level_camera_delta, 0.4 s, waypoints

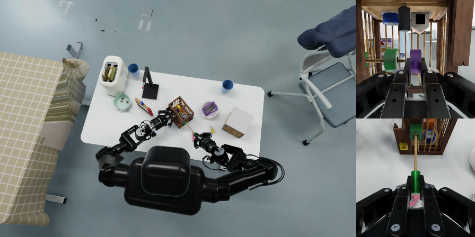R 105 1342 279, -44 71 55, 78 0 62, 14. L -39 1346 429, 76 26 59, -61 0 79, 16. Camera 1444, -1 96 28, 100 1 0

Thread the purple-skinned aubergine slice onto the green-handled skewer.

R490500516500501500486 L503499501500500500498
